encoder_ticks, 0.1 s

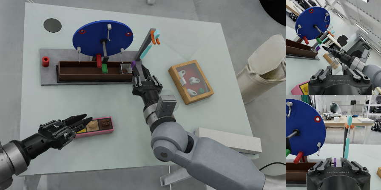R joints -35 56 -38 97 57 -3 52, 620 -104 104, 94 5 -33, 5 -100 0, 25. L joints 52 -23 30 -101 -94 -7 32, 430 81 150, 50 -86 -9, -58 -41 71, 27. Camera 161 195 880, 40 -33 -86, -13 -94 31
1650,2684,1612,3147,2695,2014,2635,25,2638,1783,2389,904,978,1971,2417,27

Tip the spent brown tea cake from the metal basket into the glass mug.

1627,2700,1615,3118,2676,2026,2628,24,2638,1783,2389,904,978,1971,2417,28
